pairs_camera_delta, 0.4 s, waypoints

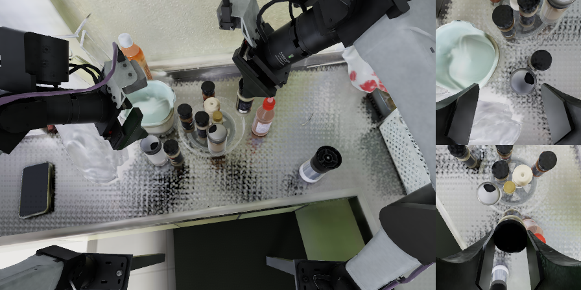R 63 -123 442, -61 11 78, 33 -87 38, 37. L -182 -59 484, 58 -12 81, 52 81 -25, 79. Camera 618, 0 -42 -91

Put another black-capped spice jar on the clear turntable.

R: position x=-18 y=+9 z=+17 rotation rx=-1.5 ry=-0.9 rz=-2.8 grip=-13 | L: position x=+3 y=+34 z=+34 rotation rx=-6.7 ry=+4.6 rz=+6.2 grip=+1
